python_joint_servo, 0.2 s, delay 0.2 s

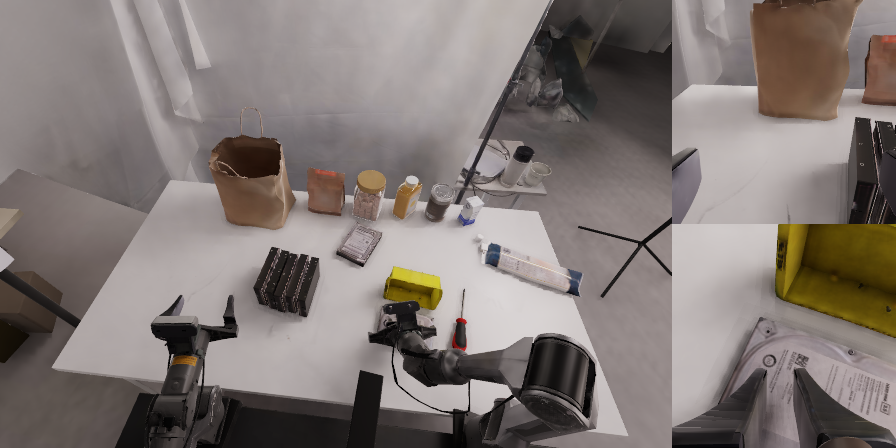R joints 78 94 -24 85 -33 -41, 237 -120 55, 68 11 -72, 18 -98 2, 15. L joints 5 1 -3 4 15 -3, 184 325 205, 98 11 -15, 11 -99 -5, 100. Camera -117 25 871, 64 3 -77, 8 -100 2
right.servo_j([1.356, 1.641, -0.413, 1.488, -0.571, -0.719])
right.gripper.move(0.015)
left.servo_j([0.079, 0.024, -0.060, 0.063, 0.259, -0.047])
left.gripper.move(0.100)

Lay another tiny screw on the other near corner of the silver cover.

right.servo_j([1.125, 1.811, -0.390, 1.233, -0.779, -0.314])
right.gripper.move(0.016)
